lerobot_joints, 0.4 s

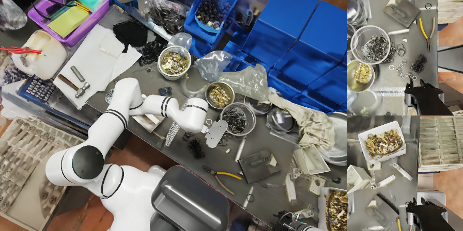R joints 2 64 -88 -128 -103 -104 302, 166 -350 112, 0 0 -100, -100 -7 0, 25. L joints -58 -105 117 97 124 108 -164, 273 78 78, 2 -2 -100, -100 0 -3, 32. Camera 102 46 933, 22 15 -96, 55 -83 0
{"right_j1.pos": 1.7, "right_j2.pos": 64.1, "right_j3.pos": -87.8, "right_j4.pos": -127.8, "right_j5.pos": -103.4, "right_j6.pos": -104.2, "right_j7.pos": 301.6, "right_grip.pos": 38, "left_j1.pos": -58.4, "left_j2.pos": -105.3, "left_j3.pos": 116.7, "left_j4.pos": 97.0, "left_j5.pos": 123.8, "left_j6.pos": 108.4, "left_j7.pos": -164.1, "left_grip.pos": 49}

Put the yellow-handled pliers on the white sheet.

{"right_j1.pos": 1.7, "right_j2.pos": 64.1, "right_j3.pos": -87.8, "right_j4.pos": -127.8, "right_j5.pos": -103.4, "right_j6.pos": -104.2, "right_j7.pos": 301.6, "right_grip.pos": 39, "left_j1.pos": -70.9, "left_j2.pos": -120.5, "left_j3.pos": 120.7, "left_j4.pos": 88.9, "left_j5.pos": 126.9, "left_j6.pos": 104.2, "left_j7.pos": -180.4, "left_grip.pos": 49}
